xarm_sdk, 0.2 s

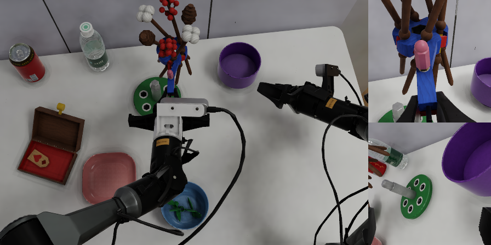R 400 -249 158, 61 70 -36, 25 -61 -76, 85. L 383 -16 218, 93 -14 -34, -13 -99 4, 14. Camera 17 -1 1018, 35 -4 -94, -12 -99 0
right.set_servo_cartesian([400.3, -249.4, 157.9, -115.4, -33.3, -26.6])
right.set_gripper_position(677)
left.set_servo_cartesian([382.9, -15.6, 218.4, 173.0, -70.2, -1.1])
left.set_gripper_position(109)

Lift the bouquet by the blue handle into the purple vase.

right.set_servo_cartesian([400.3, -249.4, 157.8, -115.4, -33.3, -26.6])
right.set_gripper_position(678)
left.set_servo_cartesian([399.4, -46.0, 218.8, 171.8, -70.8, -6.5])
left.set_gripper_position(0)
